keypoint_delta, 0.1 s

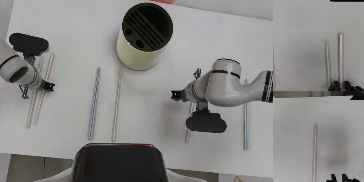R 220 833 98, -1 100 0, -100 -1 9, 18. L -220 894 135, -1 100 0, 98 1 -19, 17. Camera 905, 9 99 14, 100 -9 0

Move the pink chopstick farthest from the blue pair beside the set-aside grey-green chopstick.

R500500500495500500504500500 L499501499485501504519501497
